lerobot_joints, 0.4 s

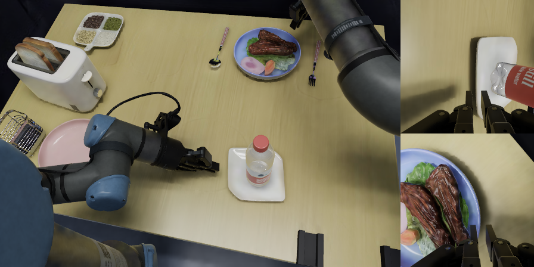R joints -69 -155 -28 -89 105 -31, 834 -89 76, -11 22 -97, 76 -61 -23, 12. L joints -73 -93 -154 -33 42 12, 332 86 45, 11 -75 -66, 10 -65 75, 12. Camera 74 1 760, 43 17 -89, 20 -98 -9
{"right_j1.pos": -69.3, "right_j2.pos": -154.7, "right_j3.pos": -28.0, "right_j4.pos": -89.3, "right_j5.pos": 104.8, "right_j6.pos": -30.8, "right_grip.pos": 14, "left_j1.pos": -73.0, "left_j2.pos": -92.8, "left_j3.pos": -153.6, "left_j4.pos": -33.2, "left_j5.pos": 41.8, "left_j6.pos": 11.7, "left_grip.pos": 13}

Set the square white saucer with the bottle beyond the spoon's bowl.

{"right_j1.pos": -69.5, "right_j2.pos": -147.4, "right_j3.pos": -42.7, "right_j4.pos": -79.4, "right_j5.pos": 109.3, "right_j6.pos": -24.7, "right_grip.pos": 14, "left_j1.pos": -73.0, "left_j2.pos": -92.8, "left_j3.pos": -153.6, "left_j4.pos": -33.2, "left_j5.pos": 41.8, "left_j6.pos": 11.7, "left_grip.pos": 13}
